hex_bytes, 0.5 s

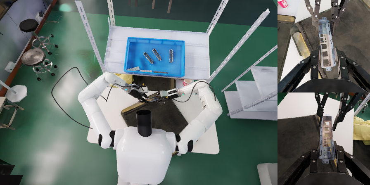R 161 1175 568, -76 65 3, -13 -21 97, 32. L 103 1165 561, 66 75 -2, -2 -1 -100, 34. Camera 1423, 2 88 48, 100 -2 0

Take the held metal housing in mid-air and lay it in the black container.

800800800800800800FFF81F80B7DD7EC7F77FF5DD
